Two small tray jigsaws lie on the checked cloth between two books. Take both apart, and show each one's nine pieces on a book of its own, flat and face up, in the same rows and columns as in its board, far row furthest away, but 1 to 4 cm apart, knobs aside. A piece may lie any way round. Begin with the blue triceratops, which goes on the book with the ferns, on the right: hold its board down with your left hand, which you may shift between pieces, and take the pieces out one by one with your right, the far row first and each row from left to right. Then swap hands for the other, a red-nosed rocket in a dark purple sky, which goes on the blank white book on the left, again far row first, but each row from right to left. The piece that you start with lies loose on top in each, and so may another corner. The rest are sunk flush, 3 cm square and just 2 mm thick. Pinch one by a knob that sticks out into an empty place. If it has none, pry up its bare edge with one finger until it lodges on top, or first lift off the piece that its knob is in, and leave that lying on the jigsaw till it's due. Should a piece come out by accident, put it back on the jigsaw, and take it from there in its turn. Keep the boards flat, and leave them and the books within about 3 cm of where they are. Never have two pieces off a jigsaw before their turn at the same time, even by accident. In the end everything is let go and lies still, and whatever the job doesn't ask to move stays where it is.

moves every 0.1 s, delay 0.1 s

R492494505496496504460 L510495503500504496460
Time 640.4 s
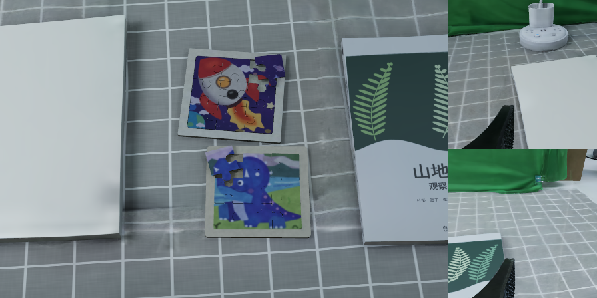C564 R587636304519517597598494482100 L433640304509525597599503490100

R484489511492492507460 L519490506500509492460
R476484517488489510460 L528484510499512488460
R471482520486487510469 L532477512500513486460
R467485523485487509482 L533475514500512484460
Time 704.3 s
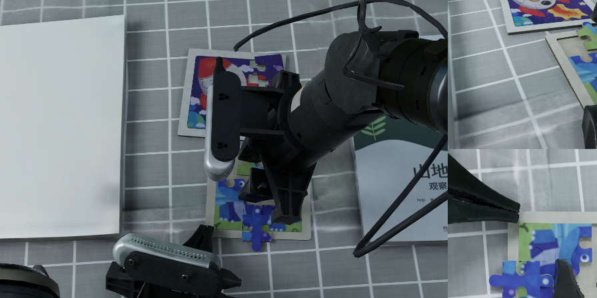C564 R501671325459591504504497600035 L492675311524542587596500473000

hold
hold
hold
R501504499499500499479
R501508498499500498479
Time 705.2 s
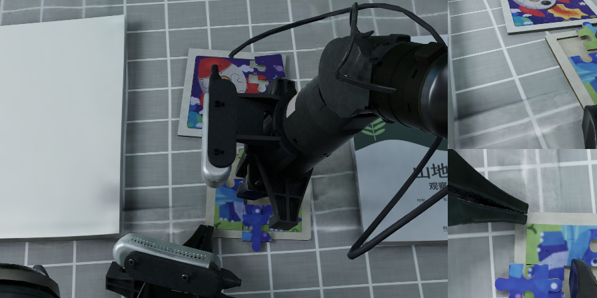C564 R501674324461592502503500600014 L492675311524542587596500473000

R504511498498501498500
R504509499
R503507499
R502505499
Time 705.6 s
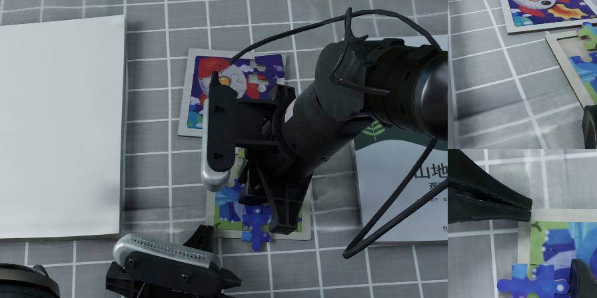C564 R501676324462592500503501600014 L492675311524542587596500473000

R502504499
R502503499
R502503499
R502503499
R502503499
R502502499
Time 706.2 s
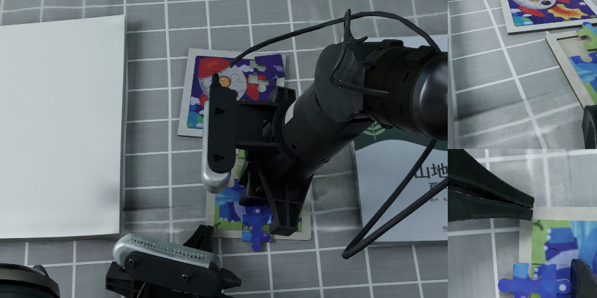C564 R502677323462593500503502600014 L492675311524542587596500473000

hold
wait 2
R501501500500500499491
R501501499500500499491
hold
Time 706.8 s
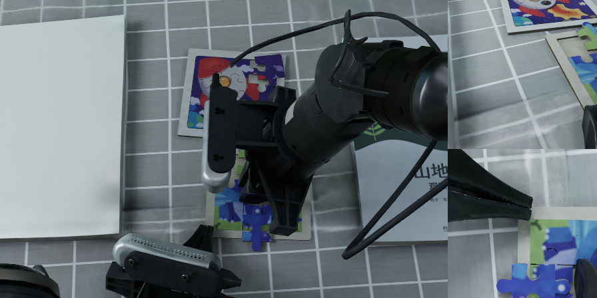C564 R502677324462593500504501600007 L492675311524542587596500473000

hold
R500496501501499500500
R499491502502499501500
R498484503504499503500
R496476505505499504500
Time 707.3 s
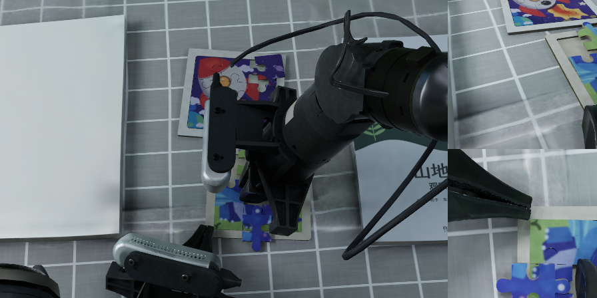C564 R502676324462593501504501600007 L492675311524542587596501473000

R495479505505499504500
R495485504504500503500
R497490503502500502500
R497492503
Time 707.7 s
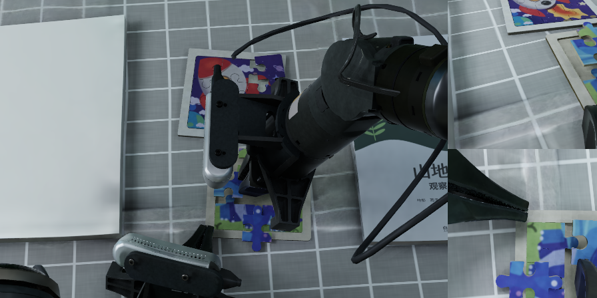C564 R502673324460592503504498600007 L492675311524542588596501473000

R497492502
R497492503
R497493503
R497494502
R498496502
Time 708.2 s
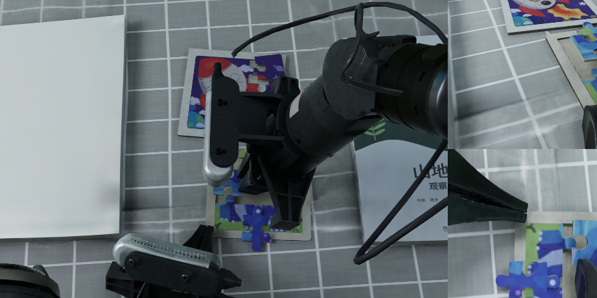C564 R501672324460592504504497600007 L492675311524542588596501473000

R498497502
R498498501
hold
hold
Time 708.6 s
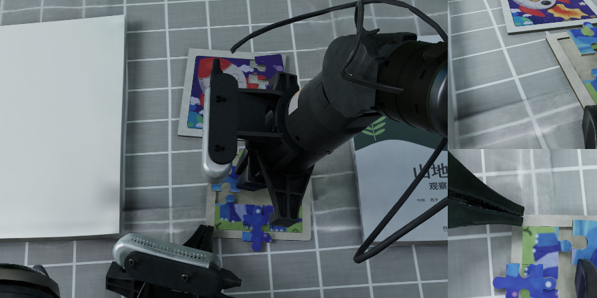C564 R501671325459591505504497600007 L492675311524542588596501473000

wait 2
R512495506500499499500
R524489511500498499500
R536489516
R542492519501497499500
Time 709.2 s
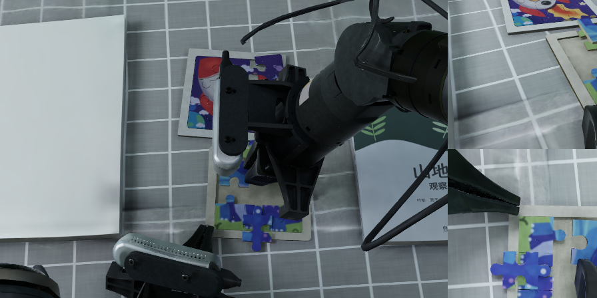C564 R504669326459591504503497600007 L492675311524542588596501473000

R542496517501497498500
R543500514500497498500
R544502512499498498500
R543504511
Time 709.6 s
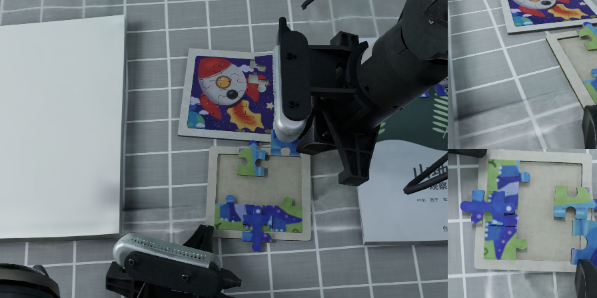C564 R519666334459591504501496600007 L492675311524542588596501473000

R543506510499498498500
R543507510499497498500
R542507508498497498500
R530507504498498499500
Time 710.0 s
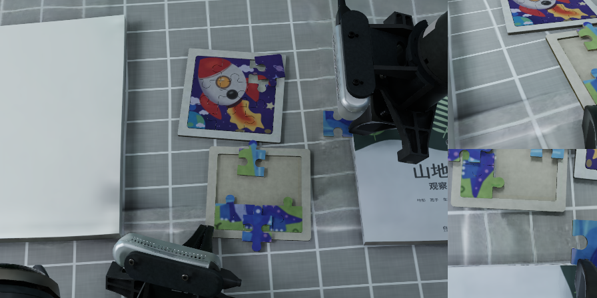C564 R532666338460592504499496600007 L492675311524542588596501473000

R524510503498498499500
R521512503499498499500
R521513503498498499500
R519512502
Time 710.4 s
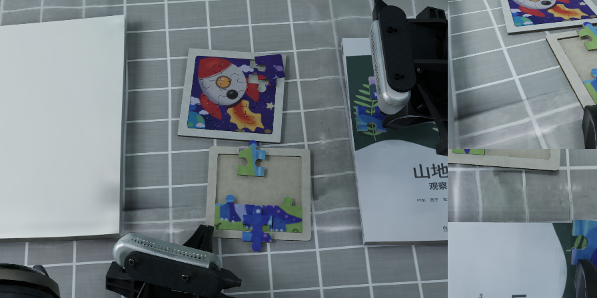C564 R539668340461592503498496600007 L492675311524542588596501473000

R515511501
R512509500498499499500
R508510499
R505512497497499499500
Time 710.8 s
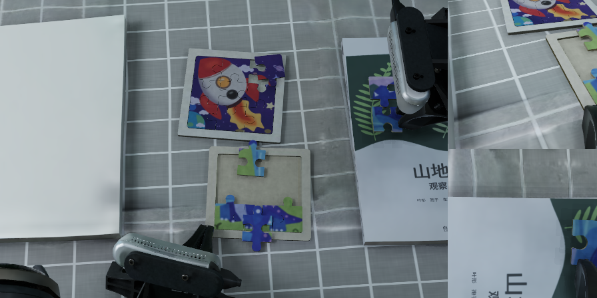C564 R542669340461592502497496600007 L492675311524542588596501473000

R504514496496499499500
R504514496496499499500
R504512496496500499500
R504509497
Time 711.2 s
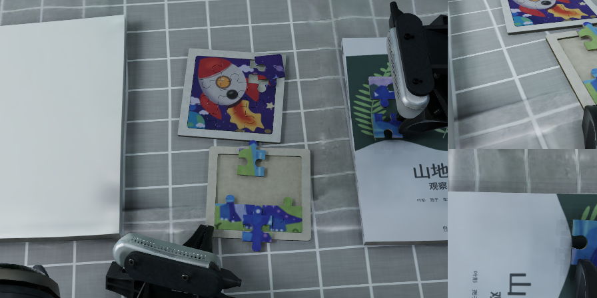C564 R543672340461592499496499600007 L492675311524542588596501473000

R504507498
R504506498
R504505498
R503504499
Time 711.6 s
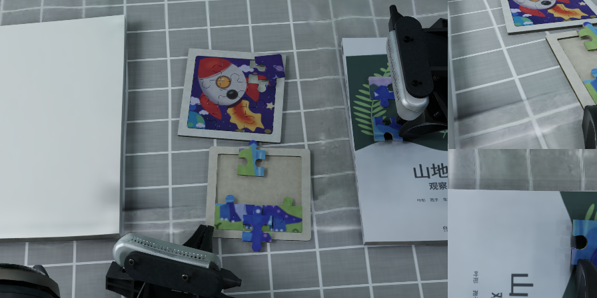C564 R543673339461592499497500600007 L492675311524542588596501473000

R502502499
R501501499
hold
hold
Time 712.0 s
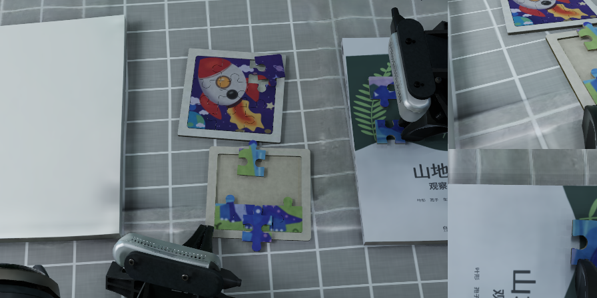C564 R544674339462592498497501600007 L492675311524542588596501473000

hold
R499491502503500500529
R499482505506500501529
R496481504505507500517
R493484502503514500500
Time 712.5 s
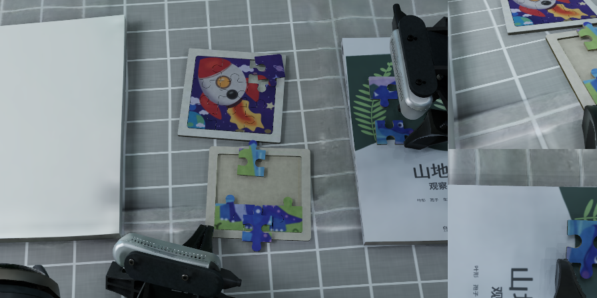C564 R544670340461592501497498600034 L492675311524542588596501473000

R489490498500521500500
R486494496499524500500
R482495495499525500500
R480495494500525500500
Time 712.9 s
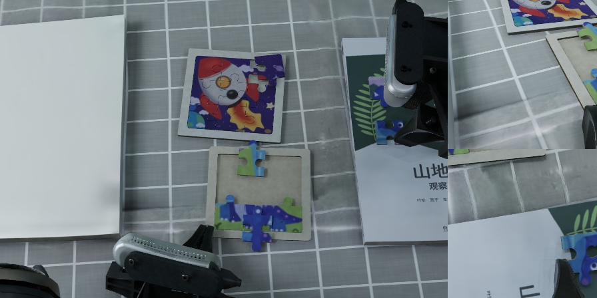C564 R541668339463592506518500598034 L492675311524542588596501473000

R477496492500525501500
R476496491500525501500
R474496490500526501500
R472496490500526500500
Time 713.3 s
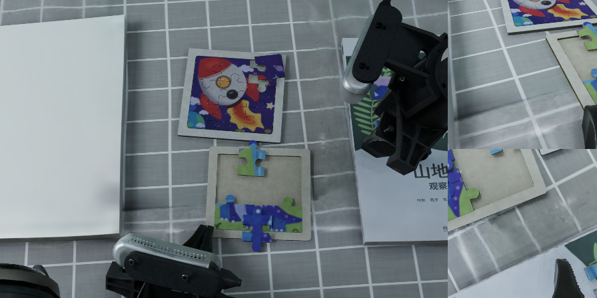C564 R532667335466593514547503588034 L492675311524542588596501473000

R471497489500526500500
R471497489500525501500
R471498488501525501500
R470498488501525501500
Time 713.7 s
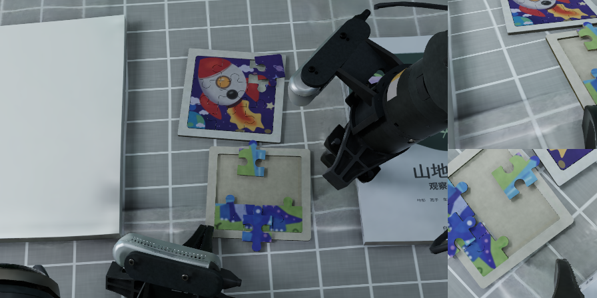C564 R523667330473594520569504572034 L492675311524542588596501473000

R470498488501526502500
R470498488501526502500
R470498490501525503500
R471499492501524503500
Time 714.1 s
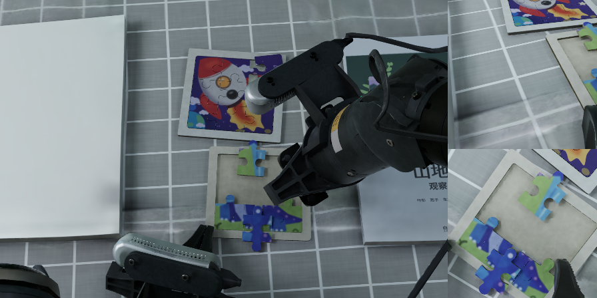C564 R515668325481595526587504549034 L492675311524542588596501473000

R480499494500517502500
R484500494500516501500
R485501494499515501500
R486502494499515501500
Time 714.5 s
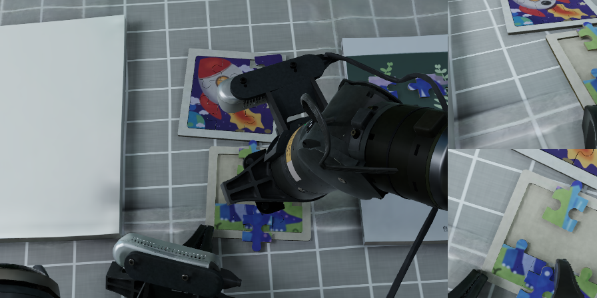C564 R509668323487595529595504530034 L492675311524542588596501473000

R487502494500514501500
R489502494500513501500
R490502495500513501500
R491501496500511501500
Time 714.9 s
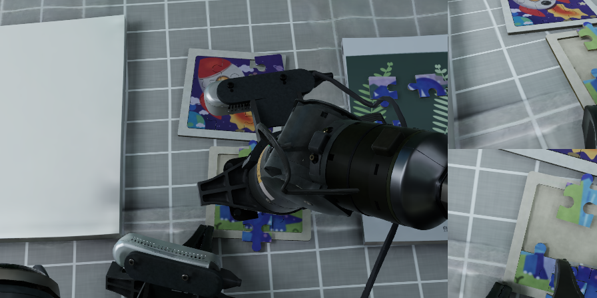C564 R506669321491595530599505515034 L492675311524542588596501473000

R492502496499512501500
R493504496499514501500
R494504496499514501500
R496502497500509501500
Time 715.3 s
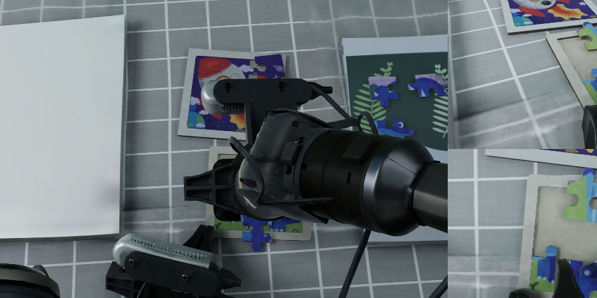C564 R504671320495595530600505499034 L492675311524542588596501473000

R497500499501503500500
R497499499
R497499499
R496499499
